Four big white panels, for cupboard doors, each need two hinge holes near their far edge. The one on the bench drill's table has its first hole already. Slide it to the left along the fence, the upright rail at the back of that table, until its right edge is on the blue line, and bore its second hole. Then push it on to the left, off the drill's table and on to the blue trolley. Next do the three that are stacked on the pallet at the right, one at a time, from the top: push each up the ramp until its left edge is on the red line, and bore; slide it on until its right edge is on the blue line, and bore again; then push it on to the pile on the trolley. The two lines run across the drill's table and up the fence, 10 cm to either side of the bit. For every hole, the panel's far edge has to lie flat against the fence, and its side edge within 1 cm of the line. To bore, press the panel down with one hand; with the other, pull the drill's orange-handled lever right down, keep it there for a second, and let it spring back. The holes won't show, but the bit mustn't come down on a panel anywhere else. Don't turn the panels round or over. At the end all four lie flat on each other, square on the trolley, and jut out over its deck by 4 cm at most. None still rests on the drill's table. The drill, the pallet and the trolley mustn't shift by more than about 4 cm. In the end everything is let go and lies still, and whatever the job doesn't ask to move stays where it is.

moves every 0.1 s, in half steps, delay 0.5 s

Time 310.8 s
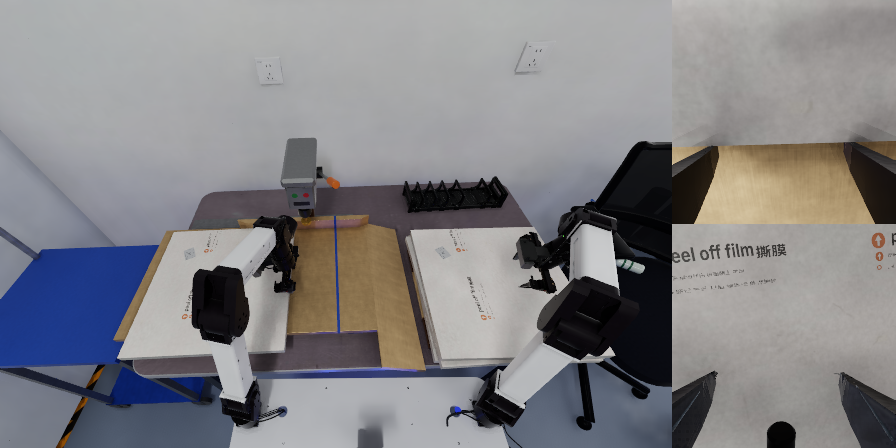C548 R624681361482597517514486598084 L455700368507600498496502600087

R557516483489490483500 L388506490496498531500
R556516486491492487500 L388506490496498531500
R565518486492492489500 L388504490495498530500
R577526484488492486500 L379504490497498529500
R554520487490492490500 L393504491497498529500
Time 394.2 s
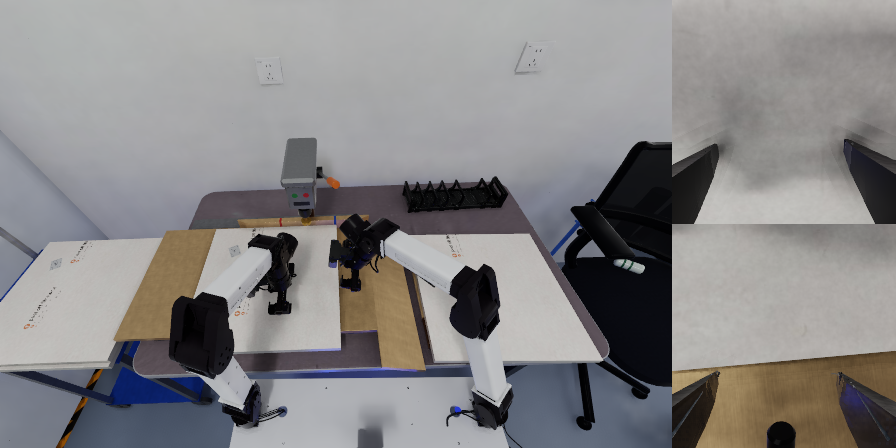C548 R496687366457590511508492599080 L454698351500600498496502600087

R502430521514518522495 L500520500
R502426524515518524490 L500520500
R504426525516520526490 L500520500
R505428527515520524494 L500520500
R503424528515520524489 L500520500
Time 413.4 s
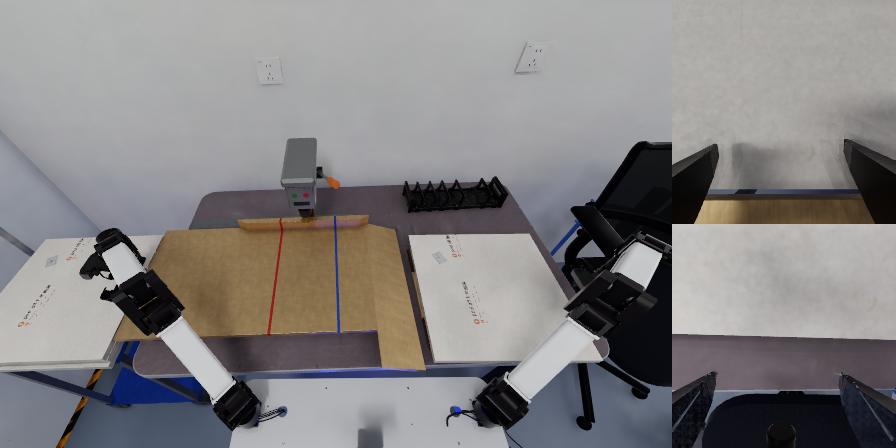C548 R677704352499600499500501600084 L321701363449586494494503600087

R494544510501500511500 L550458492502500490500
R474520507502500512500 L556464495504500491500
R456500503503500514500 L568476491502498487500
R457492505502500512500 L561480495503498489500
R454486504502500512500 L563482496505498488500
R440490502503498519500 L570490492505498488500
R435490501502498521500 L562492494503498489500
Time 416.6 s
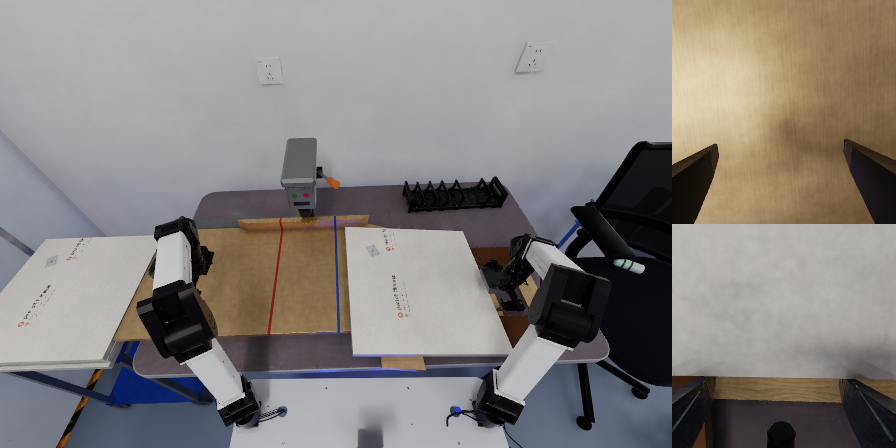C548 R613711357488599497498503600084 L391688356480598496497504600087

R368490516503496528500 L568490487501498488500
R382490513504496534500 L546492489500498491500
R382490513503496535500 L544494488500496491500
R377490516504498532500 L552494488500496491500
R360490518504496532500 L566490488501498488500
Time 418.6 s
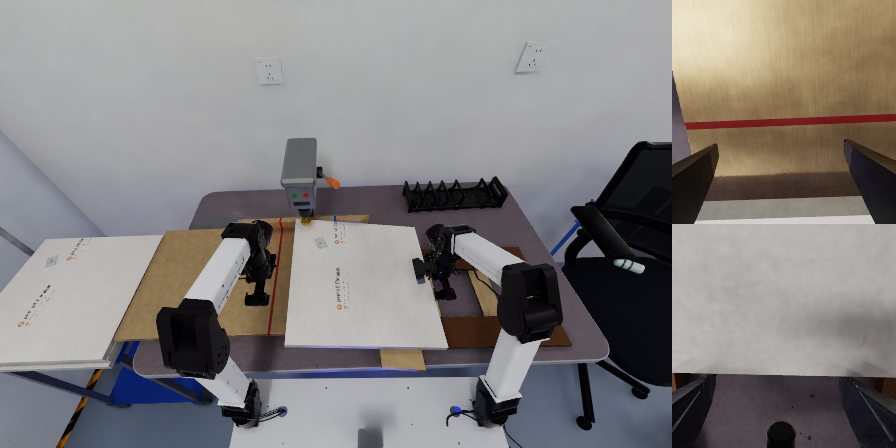C548 R568706364498600496498504600084 L443688352498600497499503600087

R437480502501496527500 L519504492
R446480501502496524500 L517502493
R445480502501496522500 L515502494
R442478502501496522500 L515502494
R442480502503496523500 L513502495
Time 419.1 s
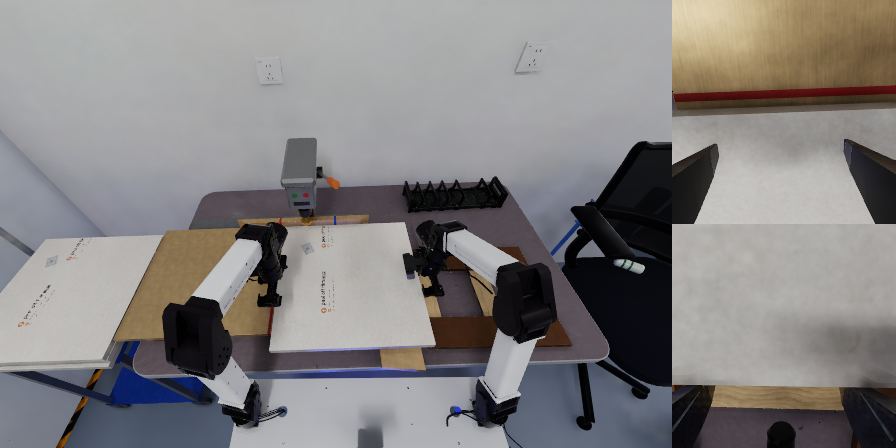C548 R559704365490599497497502600084 L449689352498600498498502600087

R446482501503496523500 L508500494
R451484501503496523500 L503498494
R451484501503496523500 L501498493
R452484503503496523500 L499498494
R452484503503496523500 L499498494
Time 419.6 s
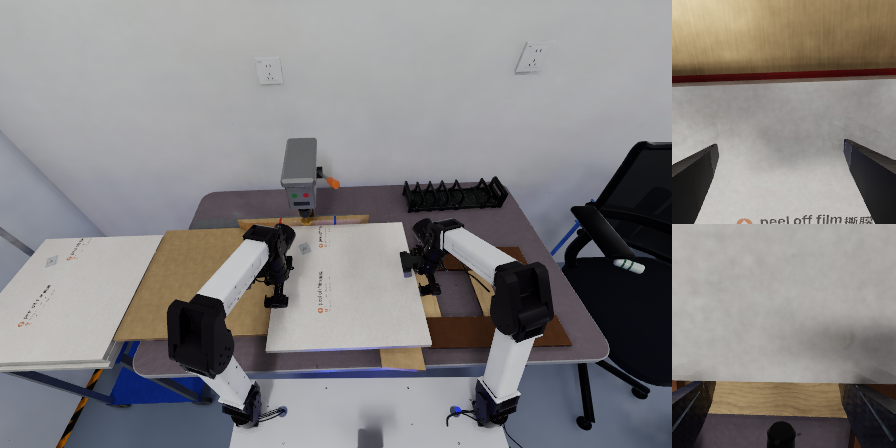C548 R556703366489599497497503600084 L453690352498600498498502600087

R451484501503496523500 L499498494
R451484501503496523500 L499498494
R452484503503496523500 L499498494
R452484503503496523500 L499498494
R452484503503496523500 L499498494
R452484503503496523500 L500498496
R451484501503496523500
R452484503503496523500
R452484503503496523500
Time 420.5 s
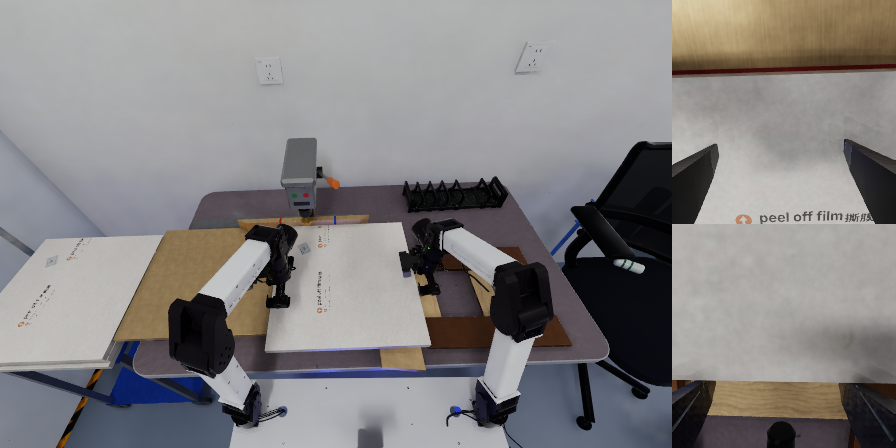C548 R556702366488599497497503600084 L454691352498600498497502600087

R452484503503496523500
R452484503503496523500
R451484501503496523500
R470460503508502532500 L500526500
R488436507513508541500 L500552500
R495432507513510541500 L502552504
R481432510514512535500 L503536510
R471430513515516528500 L503526510
R471436513515514524500 L502524508
R466434516515516524487 L501522506
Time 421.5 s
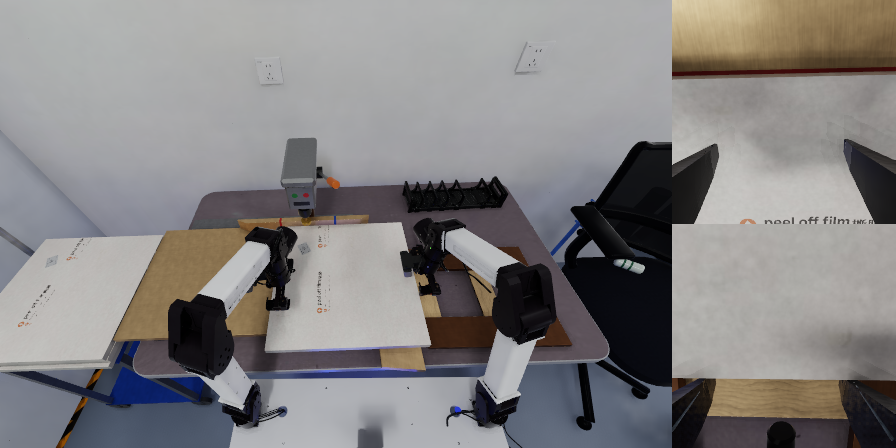C548 R555700366483599499498501600084 L454693350498600496497504600087

R459430517513516525487 L502520504
R458428518515516524493 L502520504
R458426518516516526490 L502520504
R456424519516518526491 L501520502
R458426520516516526495 L501520502
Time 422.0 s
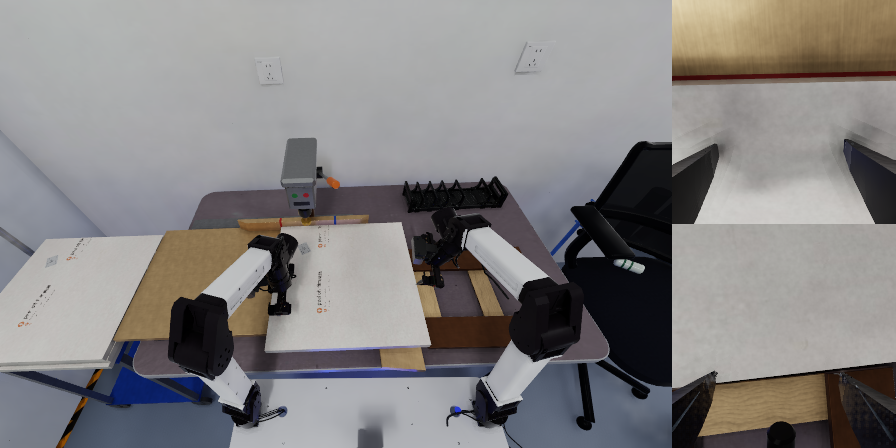C548 R552686367463592511509492599081 L454698351499600498496502600087

R458426520516516526491 L502520504
R458422520514516526491 L501520502
R459424517516516526495 L501520502
R459422517517516527490 L501520502
R458420518517518527491 L502520504
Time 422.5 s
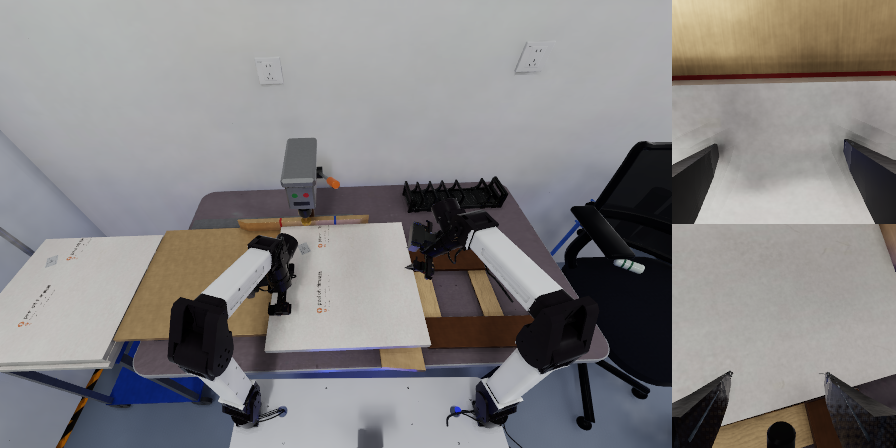C548 R543672371451584525523485596063 L454698351499600499496501600087

R463422520516516526495 L501520502
R466420521518518525490 L501520502
R464416522518518525491 L501520502
R465420519517518523495 L502520504
R466418518518518525490 L501520502
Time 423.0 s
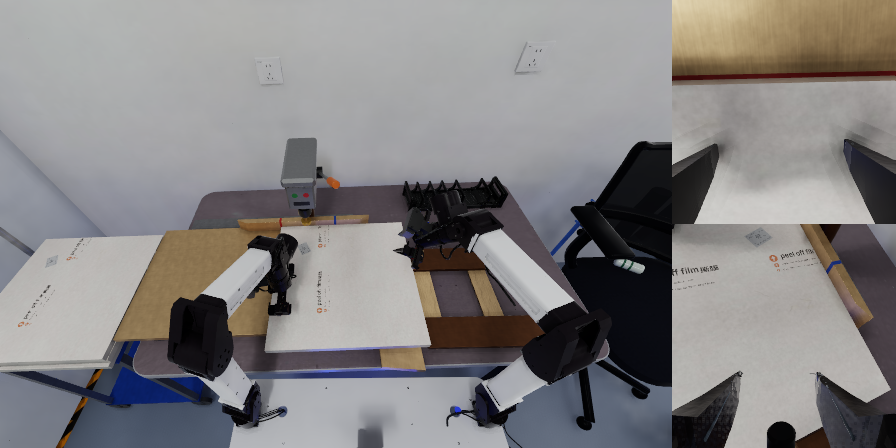C548 R534658374442572539537481591048 L454698351499600499496501600087

R465416519519520526491 L501520502
R467416520518518525495 L502520504
R467414520519518526490 L501520502
R466414521517518527491 L501520502
R469422519516518526495 L501520502
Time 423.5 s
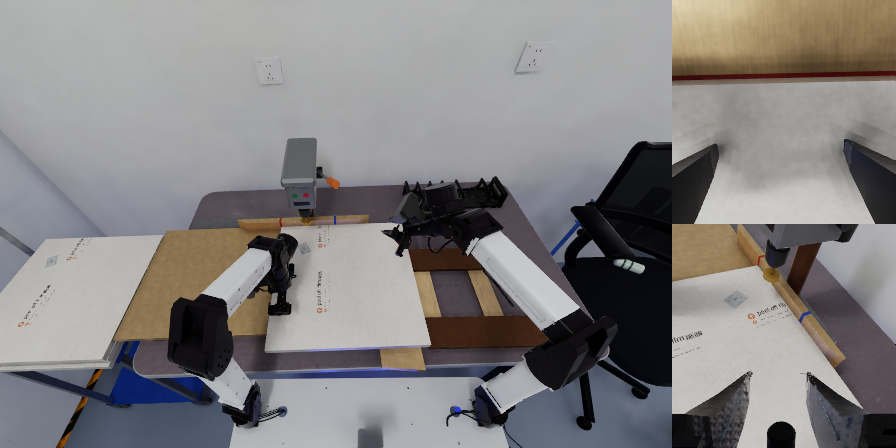C548 R525644377437558552551480584035 L454698351499600499496501600087

R465424523516518526491 L501520502
R460424528518520529491 L502520504
R466436525516518526495 L501520502
R465442532516518526500 L501520502
R458442540520520528500 L502520504
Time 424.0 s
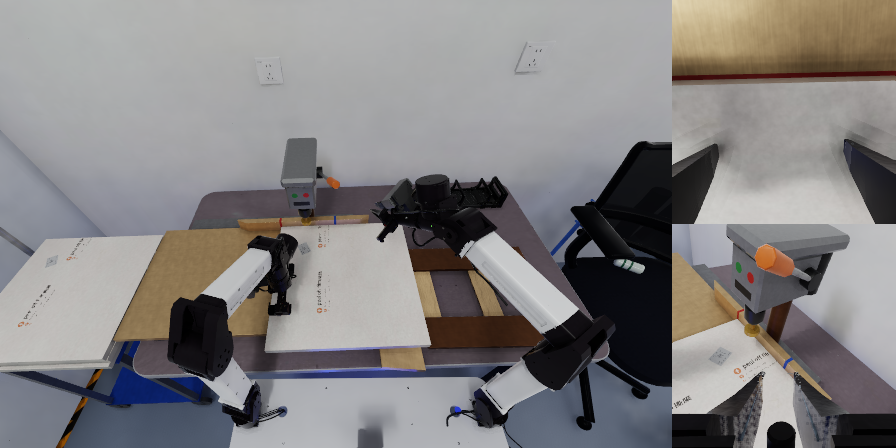C548 R516630381436542565564481575019 L454698351499600499496501600087

R462450536518518525500 L501520502
R462456539516518526500 L501520502
R458456545518518529500 L501520502
R457464543517516527500 L502520504
R458466545516516526500 L501520502
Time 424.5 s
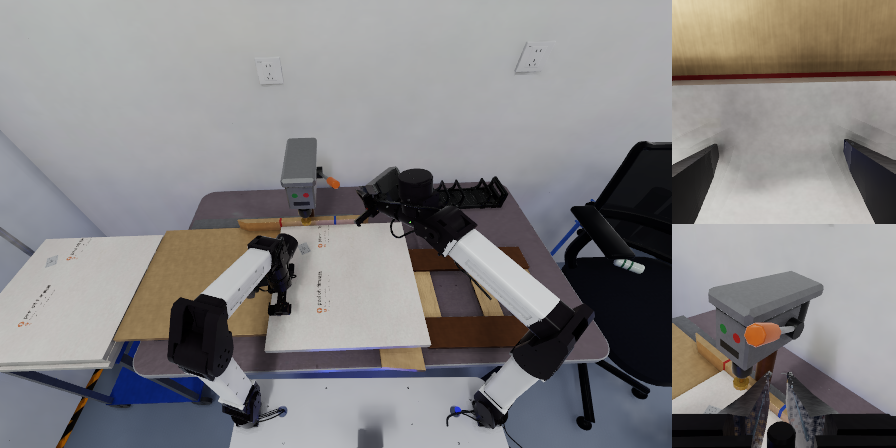C548 R507620386439527575574485565011 L454698351499600499496501600087

R457462548518518529500 L501520502
R460466544517518527500 L502520504
R480504518511512517500 L501520502
R502534495506506511500 L501520502
R509524491504502507500 L501520502
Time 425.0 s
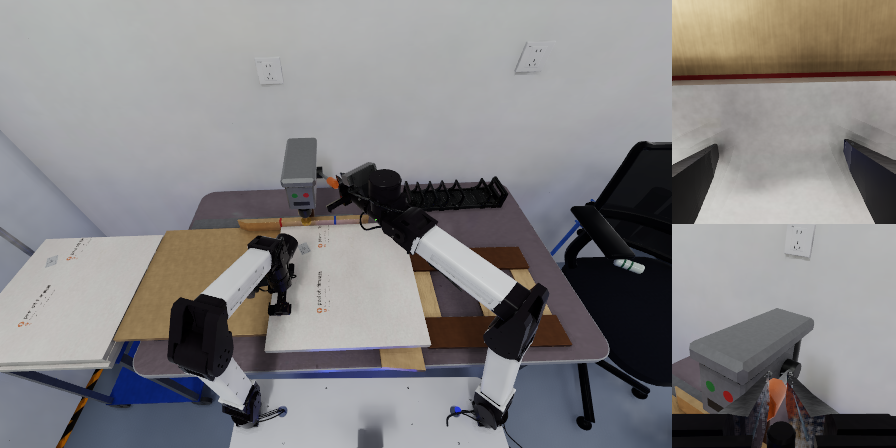C548 R495616396446510584583491555011 L454698351499600499496501600087

R506544494 L501520502
R505566493 L501520502
R505556497 L501520502
R506566499496504497500 L501520502
R505584497494504497500 L501520502
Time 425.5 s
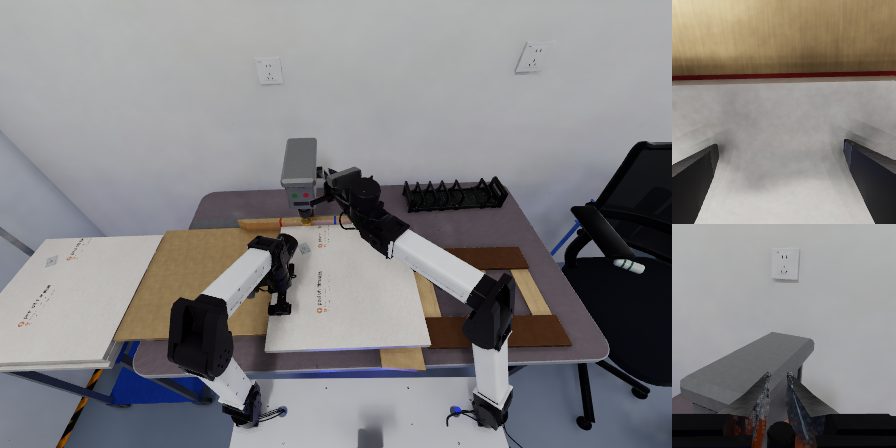C548 R487617402454495588589498546011 L454698351499600499496501600087

R505586497494504497500 L501520502
R505592502494504497500 L501520502
R503592501 L501520502
R501592497 L501520502
R499562498 L501520502
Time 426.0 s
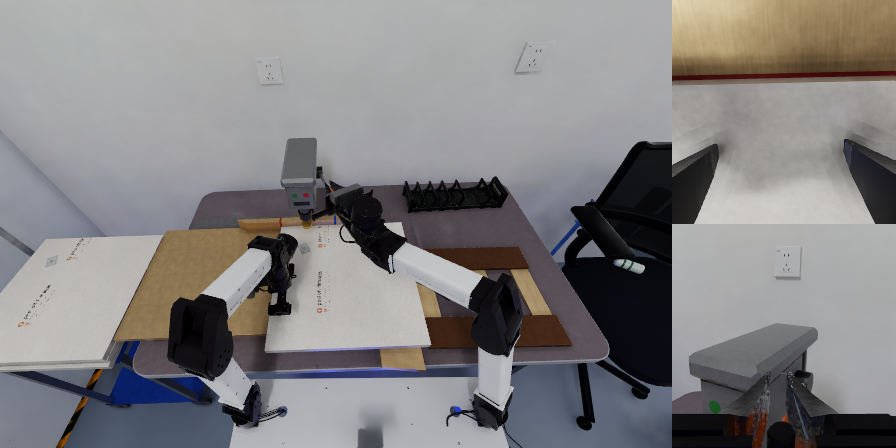C548 R487626398453491588588500547010 L454698351499600499496501600087

R499558498 L502520504
R499570498 L501520502
R499586498 L501520502
R499582498492500493500 L501520502
R500582500491500491500 L501520502
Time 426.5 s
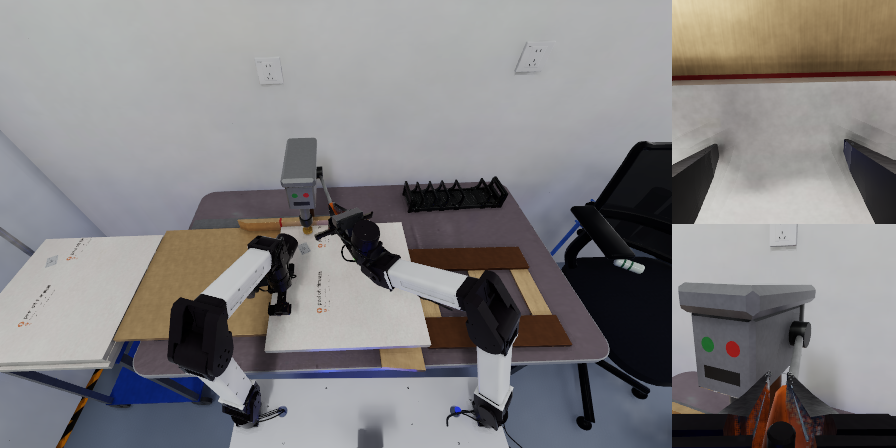C548 R489644397455493589589499545010 L454698351499600499496501600087

R498586501490500490500 L501520502
R498592501487500489500 L501520502
R496586502486498487500 L501520502
R496582502486498487500 L501520502
R496584502485500485500 L501520502
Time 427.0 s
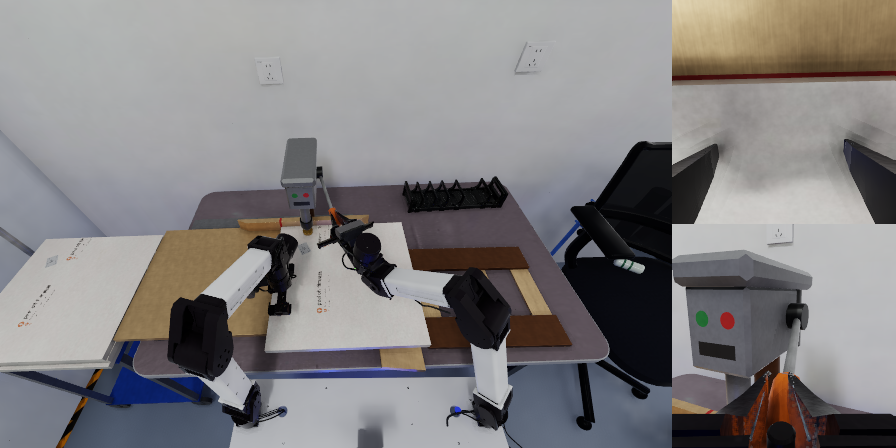C548 R490652397456487589590502545012 L454698351499600499496501600087

R496584502484500486500 L501520502
R496586502483500484500 L501520502
R496590502482498483500 L501520502
R496596502479498482500 L501520502
R495602503478498480500 L501520502
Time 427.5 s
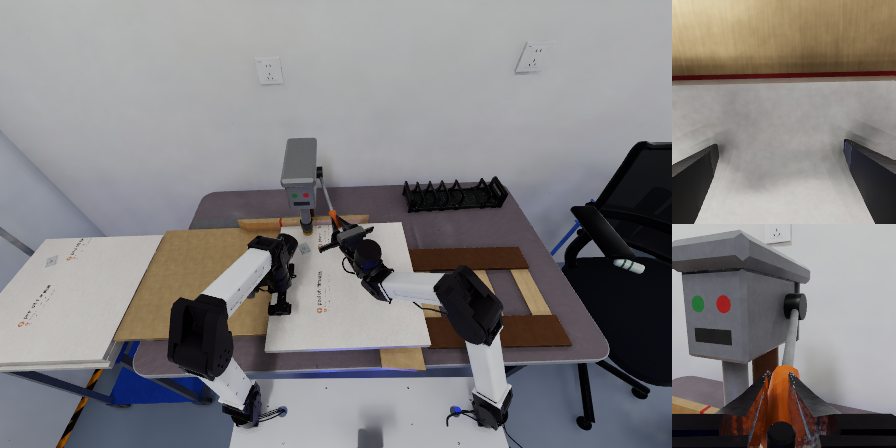C548 R490657398456484589590502544013 L454698351499600499496501600087

R495602503478500480500 L501520502
R494602501477500478500 L501520502
R494602501474500477500 L501520502
R495602503474498477500 L501520502
R495602503474500477500 L501520502
